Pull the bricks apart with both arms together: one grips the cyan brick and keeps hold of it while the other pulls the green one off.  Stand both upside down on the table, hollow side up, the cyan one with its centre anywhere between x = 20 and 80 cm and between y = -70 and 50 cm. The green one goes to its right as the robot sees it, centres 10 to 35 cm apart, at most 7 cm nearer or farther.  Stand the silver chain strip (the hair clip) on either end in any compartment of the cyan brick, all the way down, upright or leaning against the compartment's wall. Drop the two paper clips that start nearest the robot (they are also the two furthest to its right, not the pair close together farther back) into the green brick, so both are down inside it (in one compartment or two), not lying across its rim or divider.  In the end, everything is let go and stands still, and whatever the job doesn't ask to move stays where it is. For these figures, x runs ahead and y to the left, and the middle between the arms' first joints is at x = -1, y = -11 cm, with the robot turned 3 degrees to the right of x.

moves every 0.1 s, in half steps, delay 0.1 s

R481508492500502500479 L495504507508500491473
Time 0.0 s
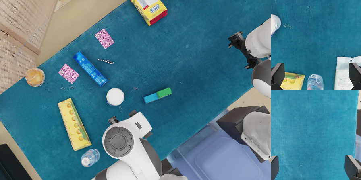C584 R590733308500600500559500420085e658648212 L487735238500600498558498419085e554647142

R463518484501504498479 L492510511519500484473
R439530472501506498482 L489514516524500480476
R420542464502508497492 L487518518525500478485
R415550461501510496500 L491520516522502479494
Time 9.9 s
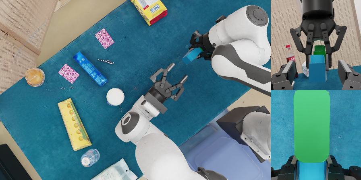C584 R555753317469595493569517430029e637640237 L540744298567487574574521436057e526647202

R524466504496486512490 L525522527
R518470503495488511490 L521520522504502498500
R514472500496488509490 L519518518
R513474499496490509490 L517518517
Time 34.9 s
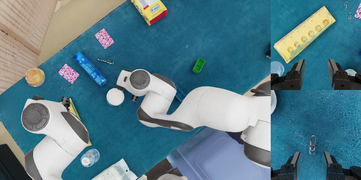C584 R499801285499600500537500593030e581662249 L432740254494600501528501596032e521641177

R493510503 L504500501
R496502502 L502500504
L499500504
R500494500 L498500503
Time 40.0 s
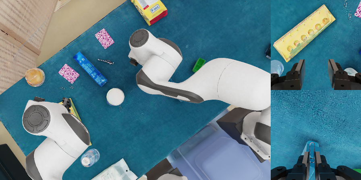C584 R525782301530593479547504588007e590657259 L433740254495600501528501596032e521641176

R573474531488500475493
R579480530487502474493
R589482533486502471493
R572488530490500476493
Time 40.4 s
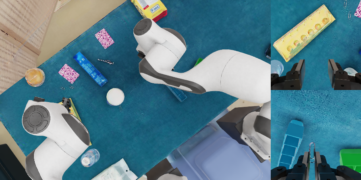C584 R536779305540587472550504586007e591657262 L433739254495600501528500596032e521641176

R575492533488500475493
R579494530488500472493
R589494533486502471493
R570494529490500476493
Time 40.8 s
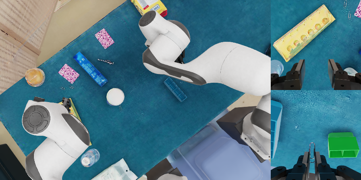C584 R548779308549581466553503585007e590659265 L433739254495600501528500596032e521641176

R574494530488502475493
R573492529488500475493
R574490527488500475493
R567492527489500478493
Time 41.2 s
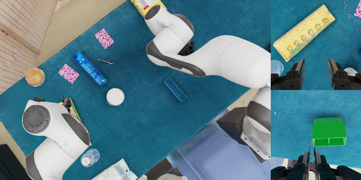C584 R559780312556573460556502583007e589661268 L433739254495600501528500596032e521641176

R550490523491500482493
R538496519491500484493
R530500516491498484493
R527502514493498485493
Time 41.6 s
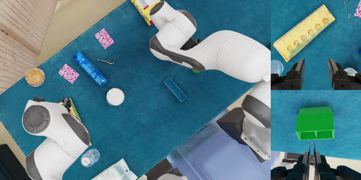C584 R566781314560567456558502582007e588663271 L433739254495600501528500596032e521641176

R524502514493498485493
R523500516495498487493
R523498516495496487493
R521498515495496489493
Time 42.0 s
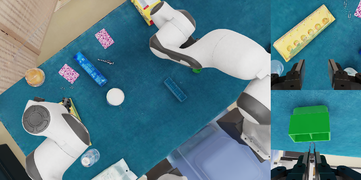C584 R569784314562563454559501581007e586666273 L433739254495600501528500596032e521641176

R521496515495498489493
R517492514495498489493
R512488514496498492493
R509486511497496493493
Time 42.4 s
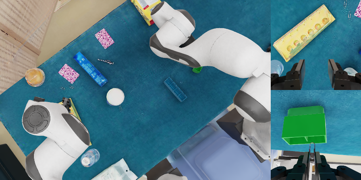C584 R571786315564561453559501581007e585668274 L433739254495600501528500596032e521641176

R508484510499496494493
R506482509499496494493
R506482509499496494493
R506486509
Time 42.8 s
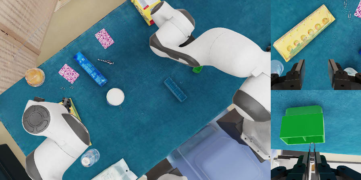C584 R571785315565560453559500581007e585668275 L433739254495600501528500596032e521641176

R504492505
R503496502
hold
hold
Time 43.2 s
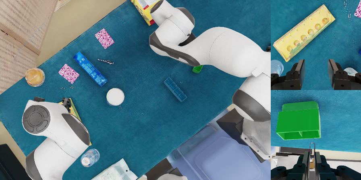C584 R572784317566559453558500581007e585669275 L433739254495600501528500596032e521641176

hold
hold
hold
hold
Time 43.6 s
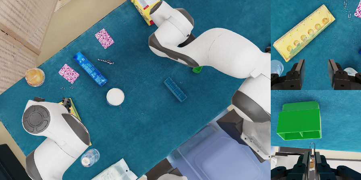C584 R572784316566559454558499582007e584669274 L433739254495600501528500596032e521641176

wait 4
R499508497
R499518497
R499526494
R499536494
R496532495
R495526497
R492518497
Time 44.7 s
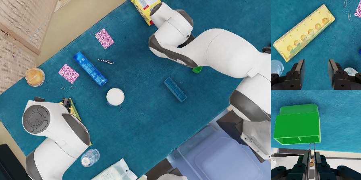C584 R573786316567557454557499582007e583670275 L433739254495600501528500596032e521641176

R491512499
R492508497499502504521
R495506497501504503521
R497504498499504502520
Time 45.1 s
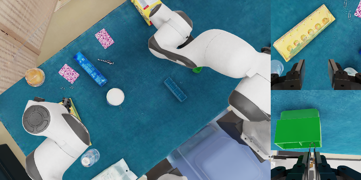C584 R572788316567558454557499582013e583671275 L433739254495600501528500596032e521641176

R499502497499504502511
R493474493502504504500
R485446487507504505500
R460444470515508510500
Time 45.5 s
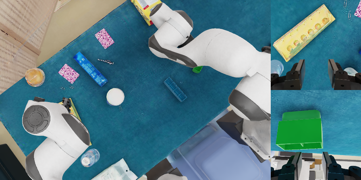C584 R571788316566559453558500582029e583670275 L433739254495600501528500596032e521641176

R439448451524512514500
R434460437527514517500
R434472427531514519500
R439482423531516519500
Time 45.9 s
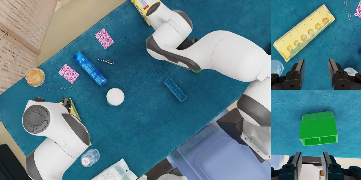C584 R561783312559568456562497578029e587665271 L433739254495600501528500596032e521641176

R447486426529516518500
R448486427529516518500
R447486426531516519500
R449484430529516518500
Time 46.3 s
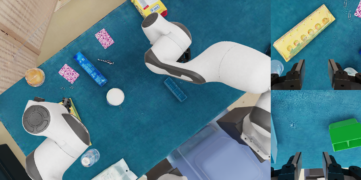C584 R549782304548580464568492573029e591659265 L433739254495600501528500596032e521641176

R448484427531516519500
R447484426531516519500
R451486430529516518500
R450486429529516518500
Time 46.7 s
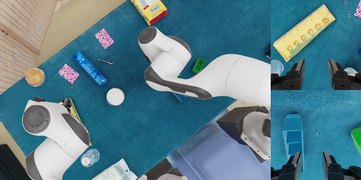C584 R538782296538589474574488566029e594654259 L433739254495600501528500596032e521641176

R449488430531516519500
R452490435529516518500
R451492437531516519500
R450494439532514517500
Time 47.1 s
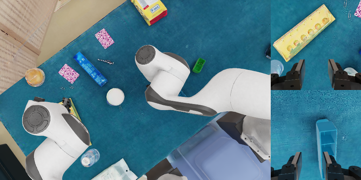C584 R526781287526595484581488558029e597651254 L433739254495600501528500596032e521641176

R454496444532514517500
R452498442532514517500
R451500441532514517500
R453500445529512518500
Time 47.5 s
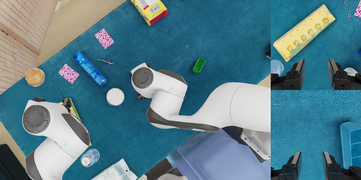C584 R515782278516599497586488550029e597651249 L433739254495600501528500596032e521641176

R450502443531514519500
R446504445531514519500
R446508448532514517500
R442514447532514517500
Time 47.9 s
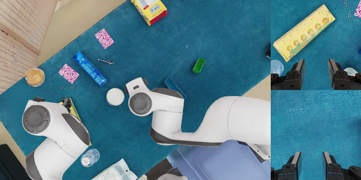C584 R505781270506599510590490542029e596651245 L433739254495600501528500596032e521641176

R435516450532514517500
R432516455532514517500
R425514457533514518500
R419514456535516520500
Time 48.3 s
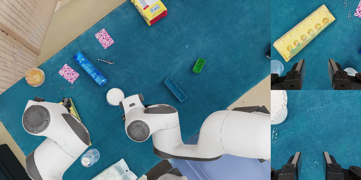C584 R497783261498597524594493534029e593653239 L433739254495600501528500596032e521641176

R421514460533514518500
R419532473531514519500
R420548488530512516500
R438542505525510513500
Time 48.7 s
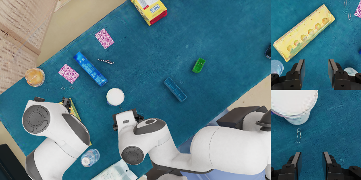C584 R487785253492592537596498527029e587658232 L433739254495600501528500596032e521641176

R454548524519506508500
R466546535513502506500
R475540539509500504500
R481526531508500503500
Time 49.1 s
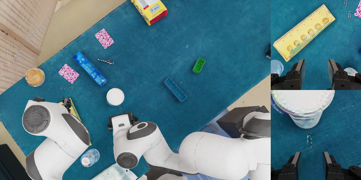C584 R481793255490590543597499523029e580665229 L433739254495600501528500596032e521641176

R485522526506500502500
R484518520505498503500
R484518520505498503500
R486518520505498503500
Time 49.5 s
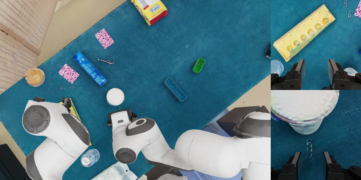C584 R480797258491589544597499523029e577668229 L433739254495600501528500596032e521641176

R486516520506498502500
R487516518506498502500
R486514517505498503500
R487512515505498503500
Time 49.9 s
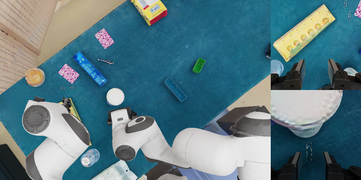C584 R480800260491589544597499522029e575670229 L433739254495600501528500596032e521641176

R488508514505498503500
R489502512506498502500
R490500508506498502500
R490498508506498502500
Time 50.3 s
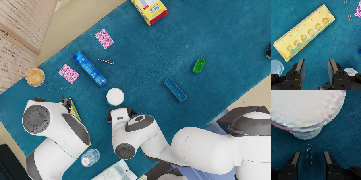C584 R480801261491589544597499522029e574671229 L433739254495600501528500596032e521641176

R491496506506498502500
R491496506506498502500
R494498505
R495500504
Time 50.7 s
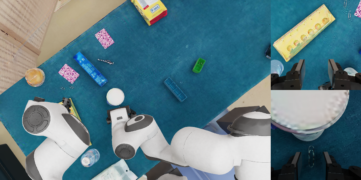C584 R479801262490589545597500523029e574671229 L433739254495600501528500596032e521641176

R499500502
hold
hold
hold
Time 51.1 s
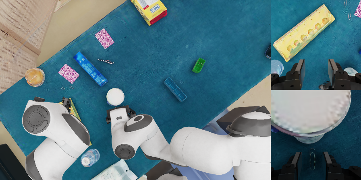C584 R478801262489588546597500523029e574672229 L433739254495600501528500596032e521641176

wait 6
R502504501
R502506501
R501510503
R499512504
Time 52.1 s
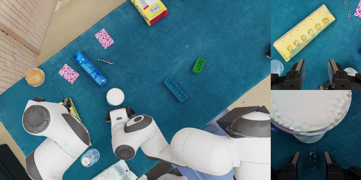C584 R478801262489588546597500523029e574672229 L433739254495600501528500596032e521641176

R499512504499502502500
R498512506
R495514507
R494514505
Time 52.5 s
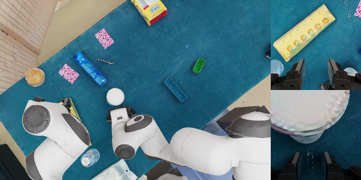C584 R479803263490588547597499522029e573672229 L433739254495600501528500596032e521641176

R492512504
R492508502
R492508502
R492508502
R492508502497500501472
